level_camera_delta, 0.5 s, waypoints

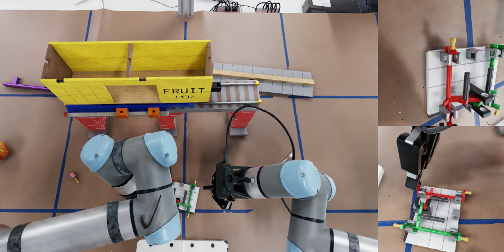R 62 756 79, -59 80 1, 3 1 100, 0. L -79 772 17, 37 85 -37, 87 -46 -19, 12. Camera 806, 1 94 35, 100 -1 0

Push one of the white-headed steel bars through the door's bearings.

R613483538469590494525 L488473519528533480499
